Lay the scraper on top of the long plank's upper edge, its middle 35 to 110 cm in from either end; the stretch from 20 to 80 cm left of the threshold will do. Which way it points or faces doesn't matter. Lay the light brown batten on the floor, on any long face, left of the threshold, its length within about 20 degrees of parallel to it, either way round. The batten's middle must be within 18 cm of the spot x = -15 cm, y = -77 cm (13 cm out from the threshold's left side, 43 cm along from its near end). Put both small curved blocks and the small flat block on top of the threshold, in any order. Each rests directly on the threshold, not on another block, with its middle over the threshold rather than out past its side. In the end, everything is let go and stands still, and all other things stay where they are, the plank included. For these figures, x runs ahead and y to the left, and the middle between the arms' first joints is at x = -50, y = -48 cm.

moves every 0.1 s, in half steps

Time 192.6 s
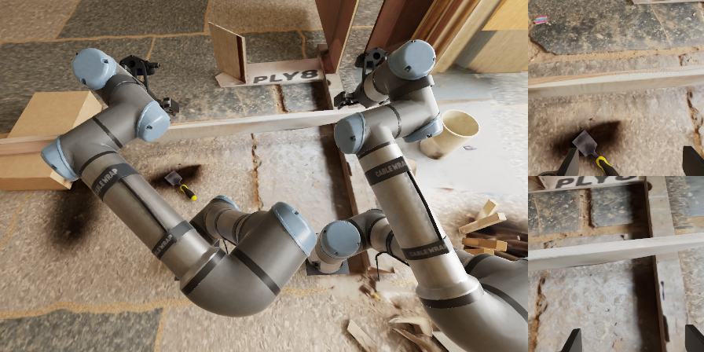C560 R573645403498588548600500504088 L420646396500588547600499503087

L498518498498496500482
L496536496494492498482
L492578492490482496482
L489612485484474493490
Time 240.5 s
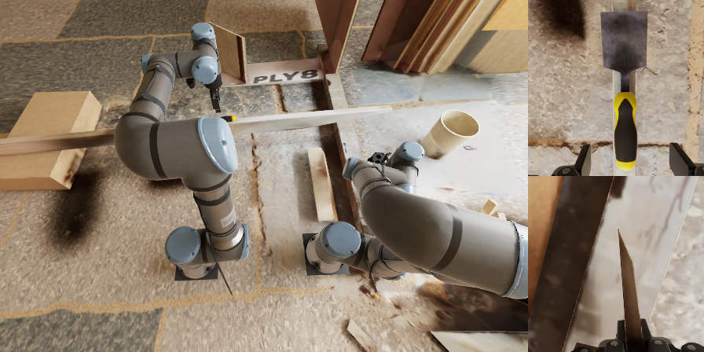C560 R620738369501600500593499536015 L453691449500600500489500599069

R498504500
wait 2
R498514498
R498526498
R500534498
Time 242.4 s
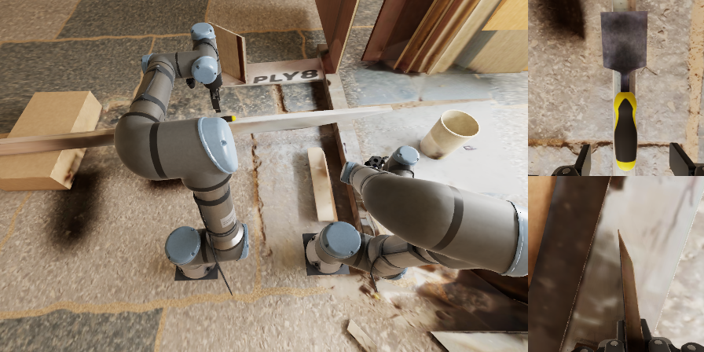C560 R620744368501600500593500536019 L453691449500600500489500599069

R500462500500500500540
R502420490500500500540
R507384480500500500535
R521398425500496500520
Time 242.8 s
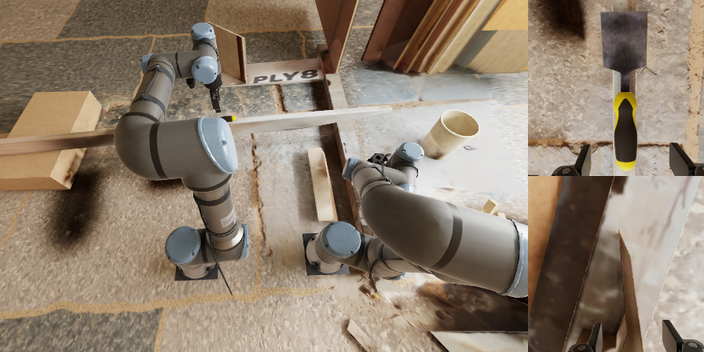C560 R620737367500600499593500536058 L453691449500600500489500599069

R536422376500492500516
R546460330500488500511
R551488300502484500500
R550510282500484500500
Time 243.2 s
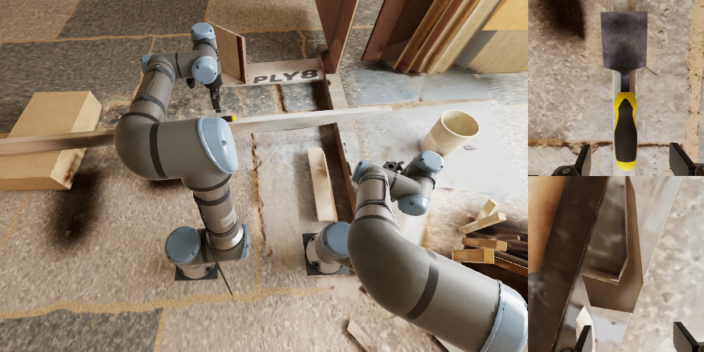C560 R625730350500600500592500540072 L453691449500600500489500599069

R548518274500482500500
R541524272500482500500
R535526269500482500500
R525526267500482500500
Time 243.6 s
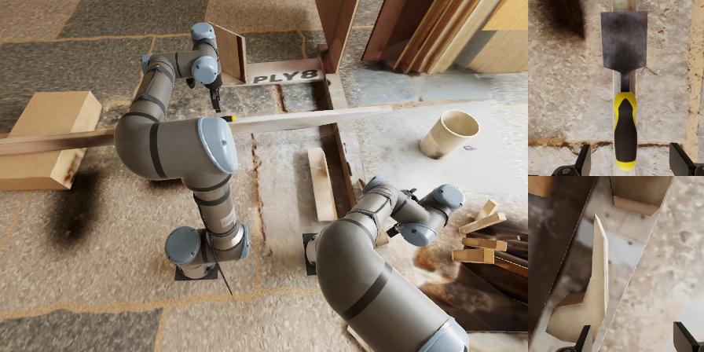C560 R631733322500600500588500547072 L453691449500600500489500599069

R517526267500482500500
R495526268500482500500
R477526267500484500500
R446526273500484500500
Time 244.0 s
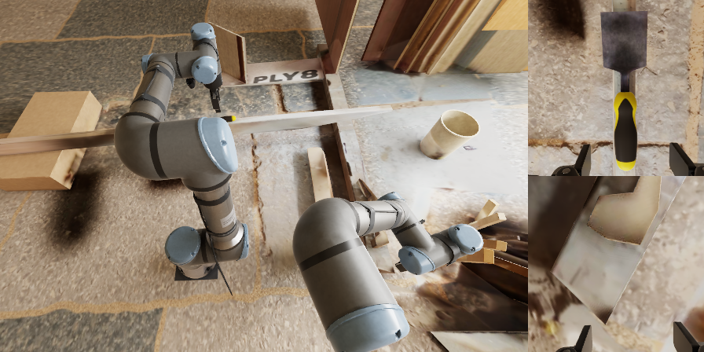C560 R633735298500600500585500553072 L453691449500600500489500599069

R422526280500484500500
R395528293500482500500
R377528302500482500500
R360528313500482500500
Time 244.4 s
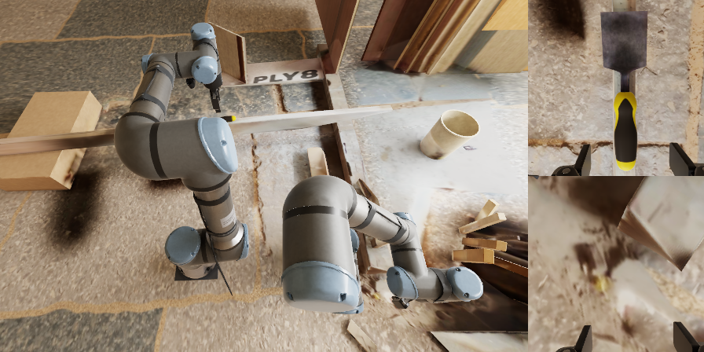C560 R621739269501600500580500559072 L453691449500600500489500599069

R350526321500482500500
R342530329500482500500
R335534334500484500500
R356564363500486500500
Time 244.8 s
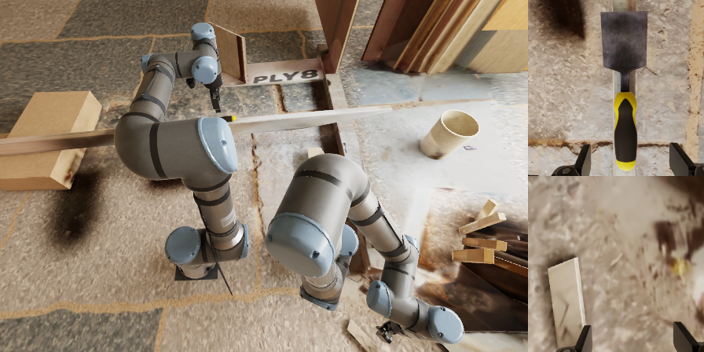C560 R606742250500600500576500564072 L453691449500600500489500599069

R381592388500488500500
R419598426500492500500
R446596455
R469570477
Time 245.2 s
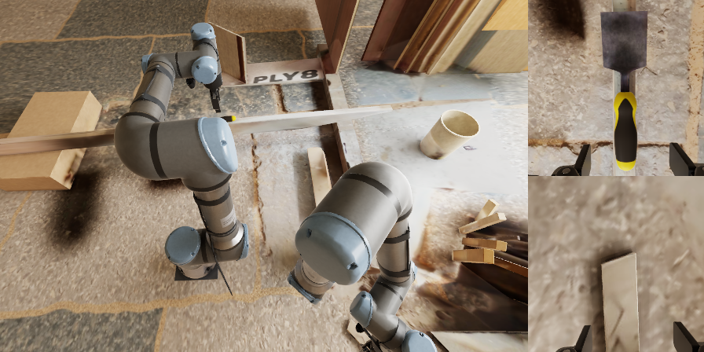C560 R592753237500600500573500568072 L453691449500600500489500599069

R484546489
R492526496
R496512498
R498506500
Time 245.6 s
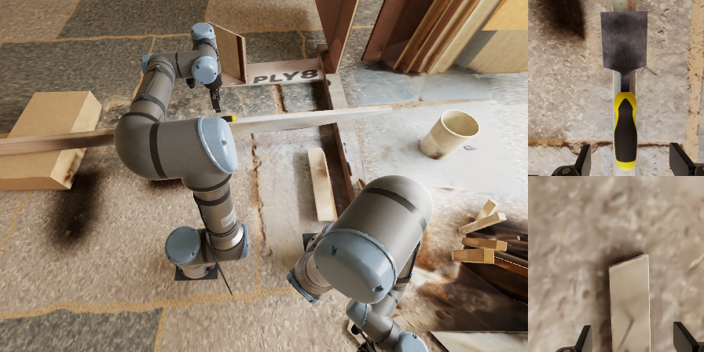C560 R591757236500600500573500568072 L453691449500600500489500599069

hold
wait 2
R500510500
R500518498
R500526498
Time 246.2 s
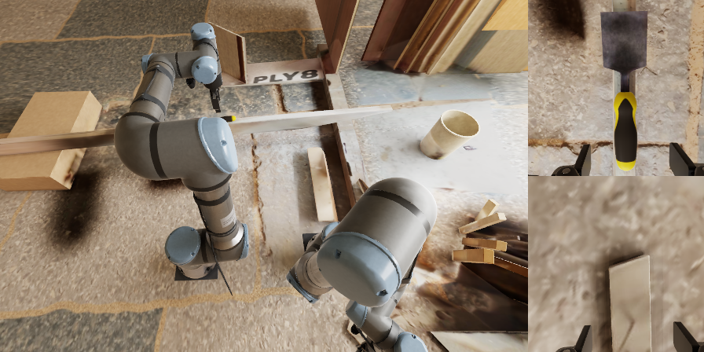C560 R591758236500600500573500568072 L453691449500600500489500599069

R500530498
R500532498
R500532500
R500524500
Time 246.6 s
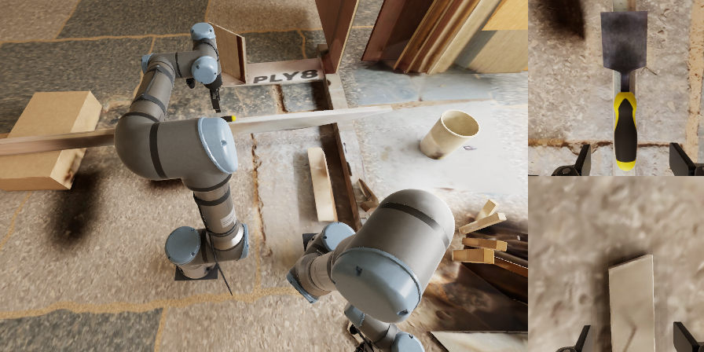C560 R591762236500600500573500568072 L453691449500600500489500599069

R500518500
R500510500500500500460
R500506500500500500460
R500502500500500500460
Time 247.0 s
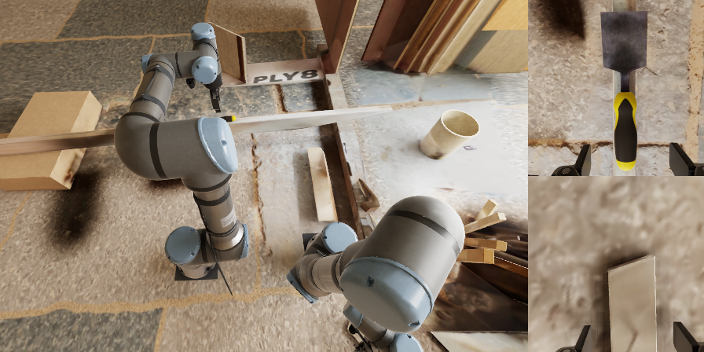C560 R591764236500600500573500568066 L453691449500600500489500599069

hold
R500500500500500500460
R500500500500500500460
R500500500500500500462
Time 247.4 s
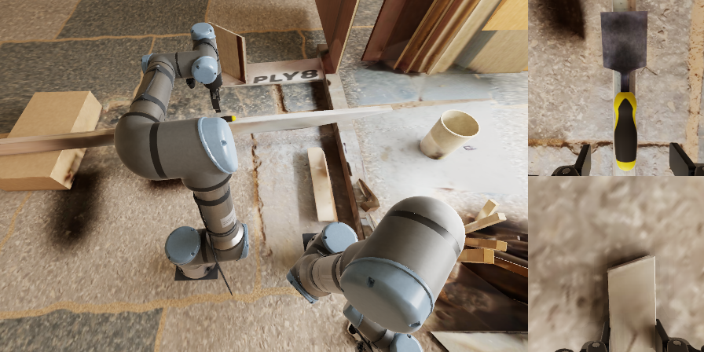C560 R591764236500600500573500568038 L453691449500600500489500599069

R500500500500500500462
R500500500500500500462
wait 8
R508484506
R515470513
R535432526
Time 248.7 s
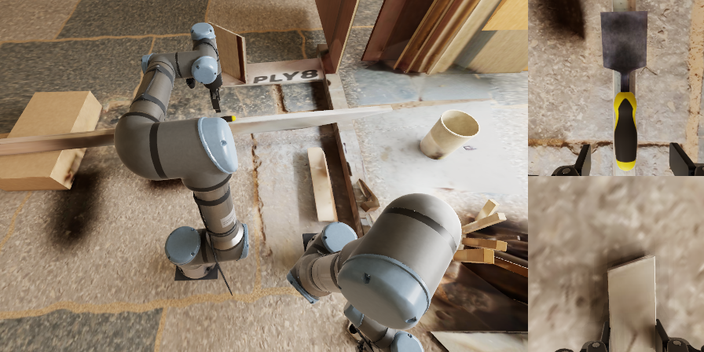C560 R591762236500600500573500568038 L453691449500600500489500599069

R552402538
R574368553
R587346566
R602342589500504500490
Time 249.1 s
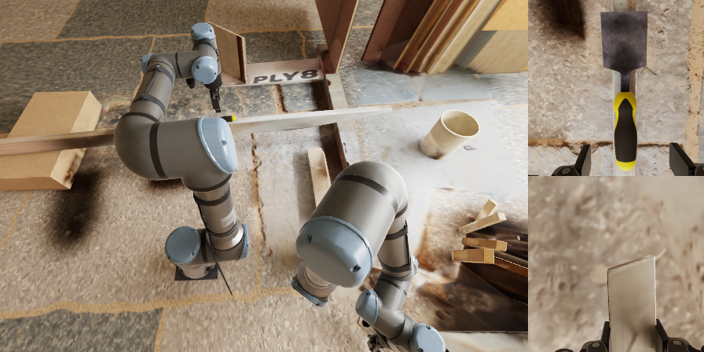C560 R599749242500600500573500568038 L453691449500600500489500599069

R611344607500506500490
R618374632500512500490
R623402650500516500490
R620434670500520500490
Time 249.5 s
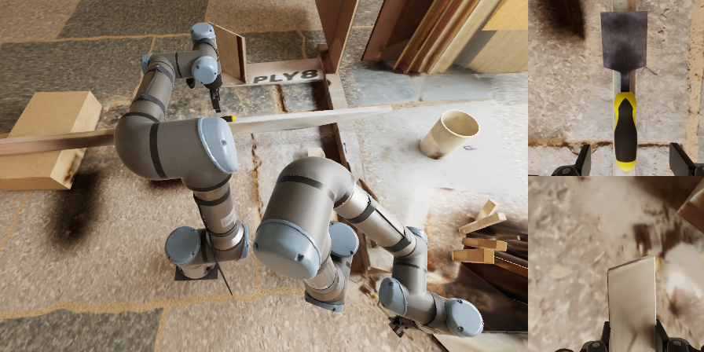C560 R614733256500600500576500565038 L453691449500600500489500599069

R616456686500524500490
R601470699500526500490
R586478710500528500490
R568484717500528500490
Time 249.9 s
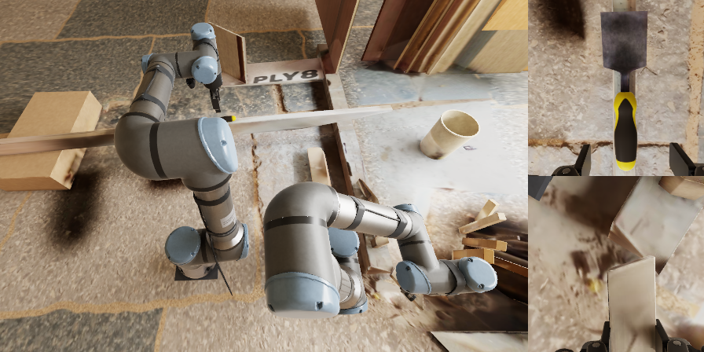C560 R627729279500600500582500557038 L453691449500600500489500599069

R552486725500528500490
R534486728500528500490
R517486729500528498490
R501486730500528498490
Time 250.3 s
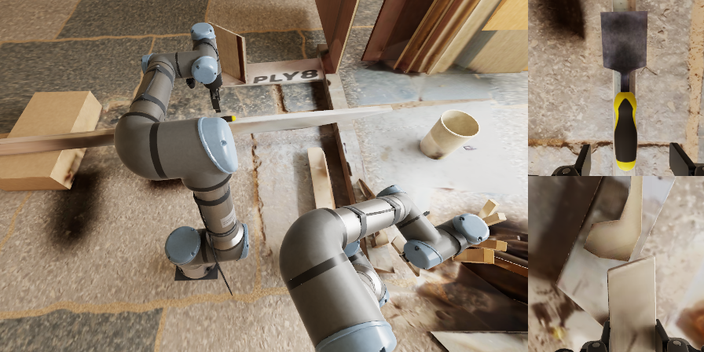C560 R632728303500600500588500548038 L453691449500600500489500599069

R489486732500528498490
R477486729500528500490
R469488729500528500490
R463488729500526500490
